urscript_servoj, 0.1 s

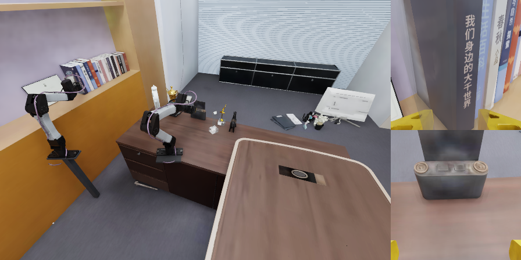R joints -30 54 43 -21 -3 -3, 281 -555 217, 75 -38 -54, -44 -90 2, 77. L joints -3 96 71 26 -26 0, 521 444 340, 92 39 3, 39 -92 1, 31. Camera -829 -583 908, 77 -1 -64, -2 -100 -1
servoj([-0.5302, 0.9503, 0.7574, -0.3716, -0.0554, -0.0561]) # right
rq_move(46) # right
servoj([-0.0529, 1.6784, 1.2467, 0.4593, -0.4557, -0.0023]) # left
rq_move(172) # left

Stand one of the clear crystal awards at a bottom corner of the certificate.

servoj([-0.6169, 1.0045, 0.7156, -0.2050, 0.0409, 0.0055]) # right
rq_move(45) # right
servoj([-0.0045, 1.8461, 1.3508, 0.4960, -0.5817, -0.0055]) # left
rq_move(190) # left
